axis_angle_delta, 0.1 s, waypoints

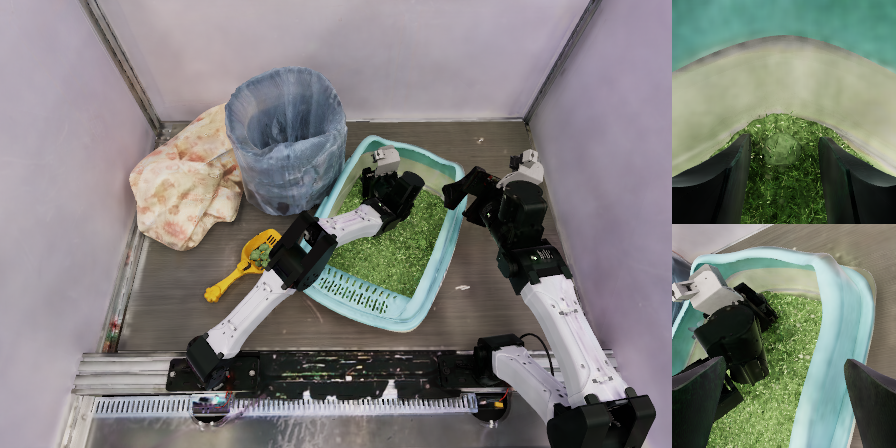R 320 -250 249, 93 9 -36, -9 -89 -44, 87. L 520 -77 41, 93 28 -23, 28 -96 0, 47. Camera -154 28 978, 49 0 -87, -1 -100 0

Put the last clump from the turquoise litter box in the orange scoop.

right position: 0.0 0.0 0.0; rotation: -0.17 -0.53 -0.83 0.1
left position: -0.5 0.1 -0.6; rotation: 0.71 -0.01 0.70 2.4; gripper: 4.8
